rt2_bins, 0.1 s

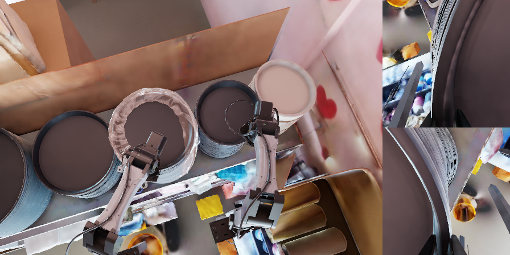R 301 -387 391, 16 -2 -99, -91 -40 -14, 11. L 290 5 402, 4 2 -100, 93 -37 3, 15. Camera 95 -90 1545, 26 -8 -96, -29 -96 0

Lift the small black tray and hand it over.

0 128 128 128 128 128 128 255 128 128 128 128 128 128 255
